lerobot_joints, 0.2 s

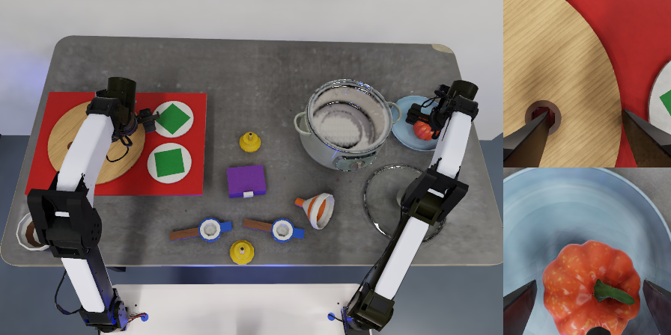R joints -27 153 148 -60 -2 -1, 532 -574 41, 33 -17 -93, -43 -90 1, 87. L joints -5 116 100 -53 -8 -22, 474 290 113, 34 11 -93, 32 -95 0, 59. Camera -1 -3 993, 38 -3 -92, -1 -100 3
{"right_j1.pos": -27.0, "right_j2.pos": 152.8, "right_j3.pos": 147.5, "right_j4.pos": -60.4, "right_j5.pos": -2.4, "right_j6.pos": -1.2, "right_grip.pos": 99, "left_j1.pos": -4.5, "left_j2.pos": 116.1, "left_j3.pos": 100.2, "left_j4.pos": -52.6, "left_j5.pos": -8.0, "left_j6.pos": -21.5, "left_grip.pos": 67}

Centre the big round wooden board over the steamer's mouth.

{"right_j1.pos": -27.0, "right_j2.pos": 152.9, "right_j3.pos": 147.5, "right_j4.pos": -60.4, "right_j5.pos": -2.4, "right_j6.pos": -1.2, "right_grip.pos": 100, "left_j1.pos": -4.4, "left_j2.pos": 116.7, "left_j3.pos": 99.6, "left_j4.pos": -52.3, "left_j5.pos": -7.9, "left_j6.pos": -21.4, "left_grip.pos": 45}
